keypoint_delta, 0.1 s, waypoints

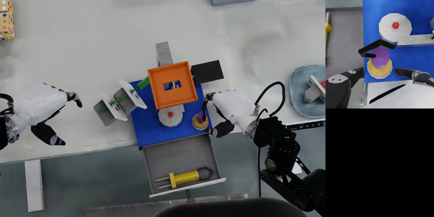R 105 1112 305, -63 77 -10, -16 0 99, 46, tips -15 112 193, -15 183 201, -26 128 150, -48 134 144, -69 139 137. L -199 988 264, 60 77 -23, 36 0 93, 82, tips 57 105 193, 57 206 200, 60 135 146, 80 139 136, 101 145 128. Camera 1181, 0 96 29, 100 0 0

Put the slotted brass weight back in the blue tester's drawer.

R489508498502501495500501506t500500500i500500500 L500500500502500504498500495t500501500i500499500
